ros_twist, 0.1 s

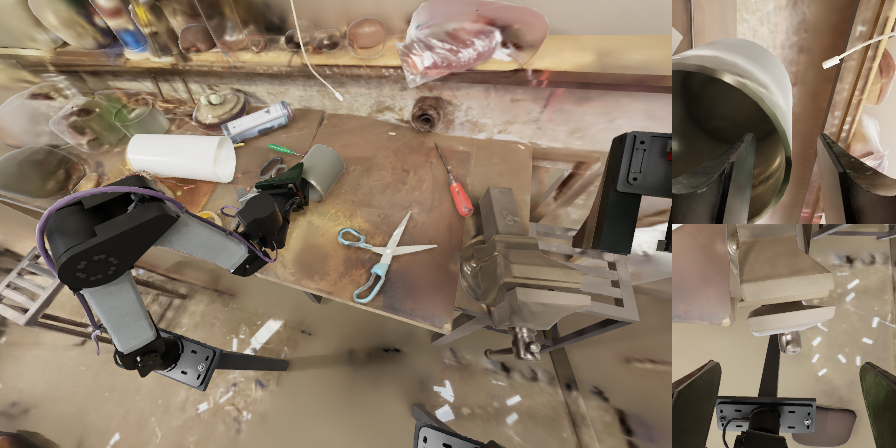R 277 -352 301, 48 2 -88, 2 -100 -1, 87. L 455 143 100, 97 22 -8, 5 11 99, 38. Camera 89 -127 590, 44 25 -86, 28 -95 -14

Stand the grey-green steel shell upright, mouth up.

right_twist: {linear: {x: 0.000, y: 0.000, z: 0.000}, angular: {x: 0.00, y: 0.00, z: 0.00}}
right_gripper: {position: 0.087}
left_twist: {linear: {x: 0.002, y: -0.001, z: -0.003}, angular: {x: 0.00, y: 0.00, z: 0.00}}
left_gripper: {position: 0.000}
